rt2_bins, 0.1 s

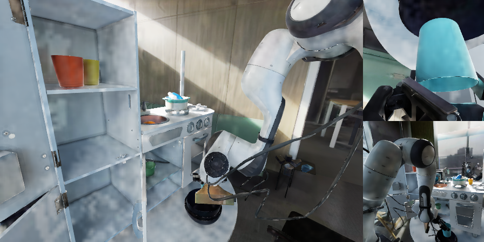R 513 -120 181, 46 -55 -69, 74 67 -5, 74. Camera 131 413 643, 71 -65 -27, -67 -75 4

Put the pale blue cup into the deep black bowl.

0 128 128 128 128 128 127 157
